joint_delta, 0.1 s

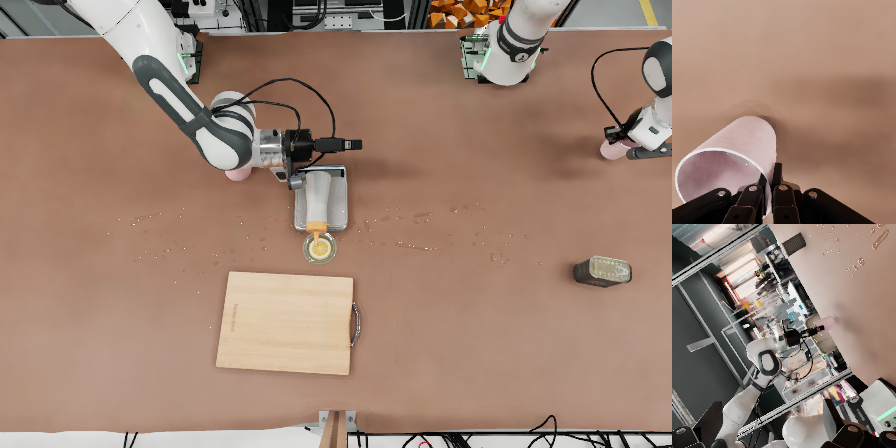R joints 10 30 33 -122 118 120 -41, 390 68 248, -2 100 0, -50 -1 -87, 82. L joints 63 -1 -29 -153 17 143 15, 290 761 85, -22 6 -97, 6 -100 -7, 5. Camera 853 25 1063, -32 -2 -95, 0 100 -2

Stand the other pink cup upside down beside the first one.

R500499500500499500503499 L446389499498321384638495
